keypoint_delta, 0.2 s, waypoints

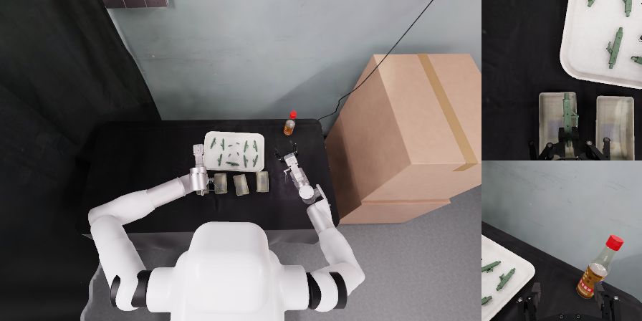R 218 1067 601, -30 10 95, 88 -35 31, 71. L -151 1128 452, -5 94 35, 99 0 15, 9. Camera 1184, 1 90 45, 100 -1 0

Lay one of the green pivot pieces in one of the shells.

L496509487494499499508499502
